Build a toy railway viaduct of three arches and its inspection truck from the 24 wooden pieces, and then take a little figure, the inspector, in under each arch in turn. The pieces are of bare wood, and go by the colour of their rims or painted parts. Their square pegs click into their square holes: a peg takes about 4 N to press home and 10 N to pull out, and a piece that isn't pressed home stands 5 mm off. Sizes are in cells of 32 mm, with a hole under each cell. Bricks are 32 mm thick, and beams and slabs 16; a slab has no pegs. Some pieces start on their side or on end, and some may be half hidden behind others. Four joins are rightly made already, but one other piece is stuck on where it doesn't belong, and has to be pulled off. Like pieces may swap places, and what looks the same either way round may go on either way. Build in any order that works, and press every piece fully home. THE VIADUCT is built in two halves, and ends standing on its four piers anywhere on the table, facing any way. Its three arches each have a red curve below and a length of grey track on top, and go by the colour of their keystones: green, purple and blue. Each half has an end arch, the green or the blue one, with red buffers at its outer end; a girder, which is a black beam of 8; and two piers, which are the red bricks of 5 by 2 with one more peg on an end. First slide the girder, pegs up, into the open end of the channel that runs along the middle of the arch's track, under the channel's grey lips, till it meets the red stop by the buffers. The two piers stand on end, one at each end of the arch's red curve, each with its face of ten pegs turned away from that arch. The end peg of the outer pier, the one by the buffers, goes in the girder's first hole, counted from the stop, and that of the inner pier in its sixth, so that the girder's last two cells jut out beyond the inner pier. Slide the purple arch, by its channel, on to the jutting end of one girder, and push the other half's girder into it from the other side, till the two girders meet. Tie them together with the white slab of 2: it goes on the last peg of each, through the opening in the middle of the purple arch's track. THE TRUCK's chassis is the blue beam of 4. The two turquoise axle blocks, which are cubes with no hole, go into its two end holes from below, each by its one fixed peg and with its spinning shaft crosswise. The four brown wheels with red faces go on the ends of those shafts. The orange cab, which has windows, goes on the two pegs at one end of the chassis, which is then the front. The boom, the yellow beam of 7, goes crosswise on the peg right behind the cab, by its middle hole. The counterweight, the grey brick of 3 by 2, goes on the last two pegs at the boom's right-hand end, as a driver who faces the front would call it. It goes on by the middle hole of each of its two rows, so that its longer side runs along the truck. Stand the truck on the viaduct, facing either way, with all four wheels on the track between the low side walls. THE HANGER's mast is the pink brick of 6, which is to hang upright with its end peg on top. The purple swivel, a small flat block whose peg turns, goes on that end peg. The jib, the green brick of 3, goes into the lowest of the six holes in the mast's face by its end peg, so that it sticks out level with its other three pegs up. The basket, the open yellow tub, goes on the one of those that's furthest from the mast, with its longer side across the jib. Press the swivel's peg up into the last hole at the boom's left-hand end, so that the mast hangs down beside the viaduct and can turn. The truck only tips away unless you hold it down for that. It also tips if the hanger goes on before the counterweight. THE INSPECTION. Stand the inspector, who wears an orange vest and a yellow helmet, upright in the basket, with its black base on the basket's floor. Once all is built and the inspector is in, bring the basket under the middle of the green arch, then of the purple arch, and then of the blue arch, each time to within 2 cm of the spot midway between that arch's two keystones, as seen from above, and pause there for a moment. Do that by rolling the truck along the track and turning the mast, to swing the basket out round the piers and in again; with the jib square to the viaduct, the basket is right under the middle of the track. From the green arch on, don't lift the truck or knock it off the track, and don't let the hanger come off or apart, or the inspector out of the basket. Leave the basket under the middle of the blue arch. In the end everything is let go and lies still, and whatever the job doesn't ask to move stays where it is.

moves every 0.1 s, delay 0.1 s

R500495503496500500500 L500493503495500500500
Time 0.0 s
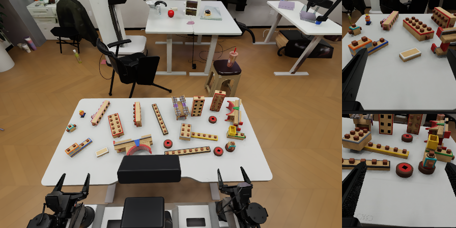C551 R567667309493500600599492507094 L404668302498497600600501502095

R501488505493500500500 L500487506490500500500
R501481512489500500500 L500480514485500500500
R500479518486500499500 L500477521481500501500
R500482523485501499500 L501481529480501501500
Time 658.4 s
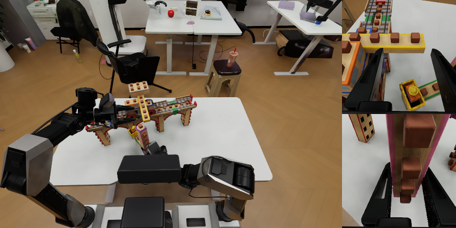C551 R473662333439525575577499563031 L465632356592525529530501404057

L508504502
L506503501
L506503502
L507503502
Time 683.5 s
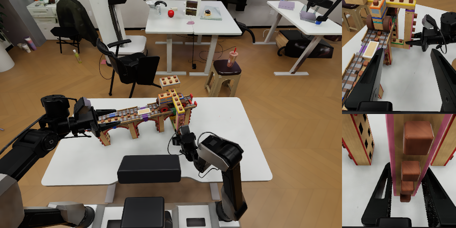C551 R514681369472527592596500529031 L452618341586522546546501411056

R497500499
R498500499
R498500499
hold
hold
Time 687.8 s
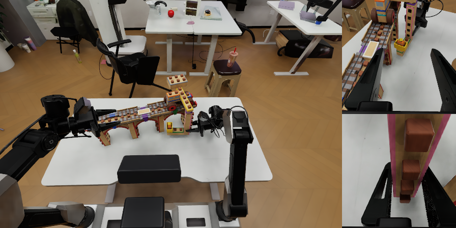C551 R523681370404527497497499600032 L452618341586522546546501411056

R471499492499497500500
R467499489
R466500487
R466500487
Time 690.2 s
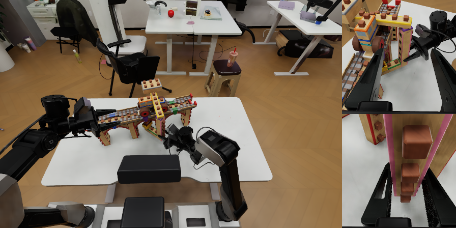C551 R488680361423527558561500580032 L452618341586522546546501411056

R486501493500513500500
R485500493500513500500
R484501493500513500500
R483501493500513500500
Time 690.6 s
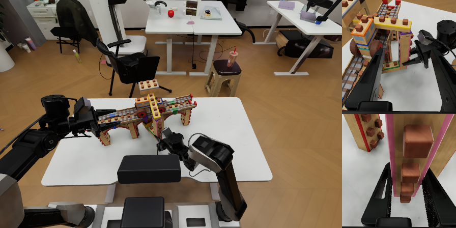C551 R484680360439527574577500563031 L452618341586522546546501411056

R482500492500513500500
R481500492500511499500
R484500492500505499500
R485500493500504500500
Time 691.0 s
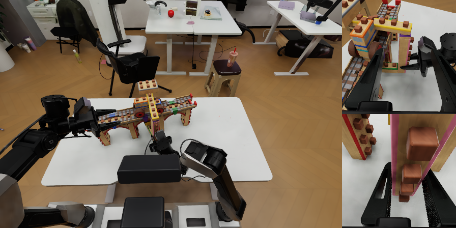C551 R481681359456528585589500546032 L452618341586522546546501411056

R489500495500507500500
R488500495500507500500
R491501497500505500500
R492500497500505500500
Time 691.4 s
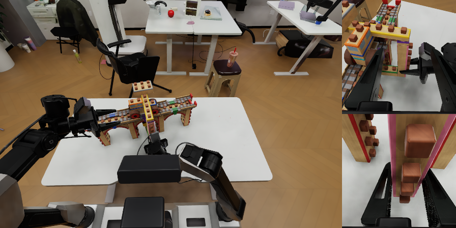C551 R477681357464528589593499538032 L452618341586522546546501411056

R493501498500507500500
R492501497500506500500
R493501497
R496501498
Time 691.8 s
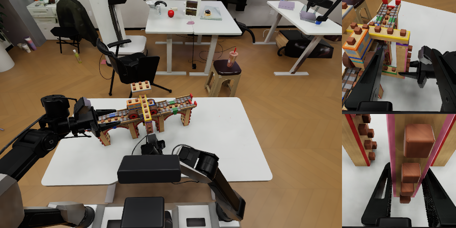C551 R475680357472527592596500529032 L452618341586522546546501411056

hold
hold
hold
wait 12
R503499501500496500500
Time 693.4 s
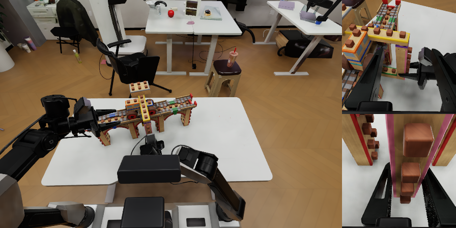C551 R474680356472527592596500529031 L452618341586522546546501411056

R506498503500493500500
R512499504500490500500
R515499505500488500500
R518499506501487501500
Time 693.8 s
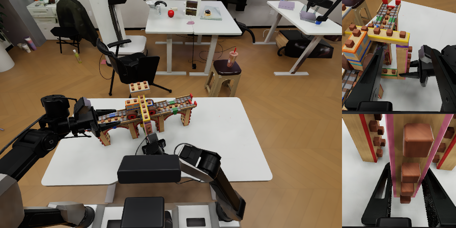C551 R475680357459527587590500543031 L452618341586522546546501411056

R519499506500487500500
R519499506500488500500
R518499506500488500500
R518498506500487500500
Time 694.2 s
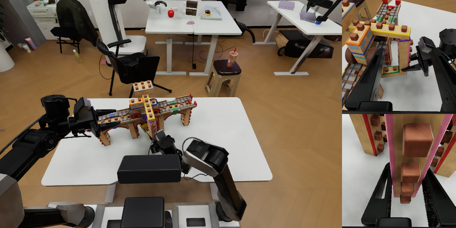C551 R479680358440527576579500562031 L452618341586522546546501411056

R518499506500487500500
R518499506500488500500
R517499506500488500500
R515499506500487500500
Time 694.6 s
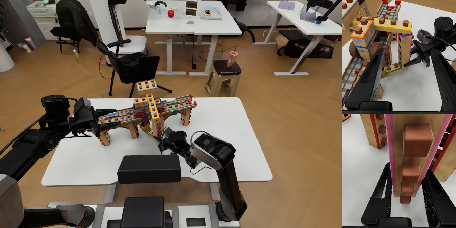C551 R484680359425527560563500578031 L452618341586522546546501411056

R514500506500487500500
R511499505500487500500
R508499505500487500500
R505499504500487500500
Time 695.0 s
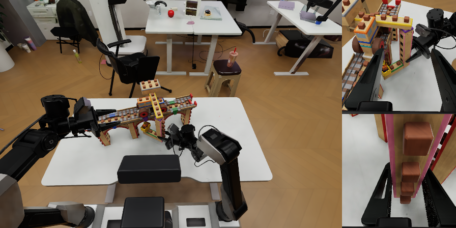C551 R488680359412527540542500591031 L452618341586522546546501411056

R504499504500487500500
R503499504500487500500
R502499504501487500500
R502499504501487500500
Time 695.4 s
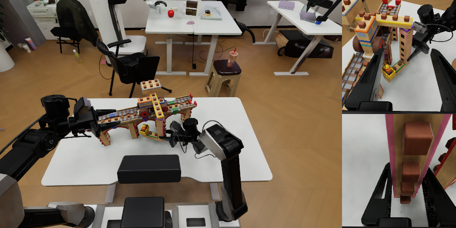C551 R488680359406527523524500597031 L452618341586522546546501411056

R501499503500486500500
R501499503500486500500
R501499503500486500500
R494499501500489500500
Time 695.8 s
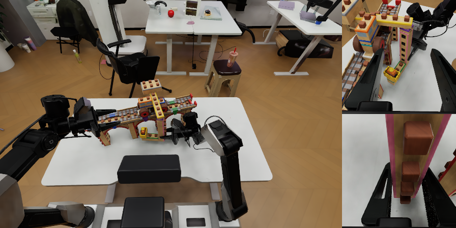C551 R489680359404526502502500600031 L452618341586522546546501411056

R487499499500492499500
R477500496500496499500
R470500494
R468500492
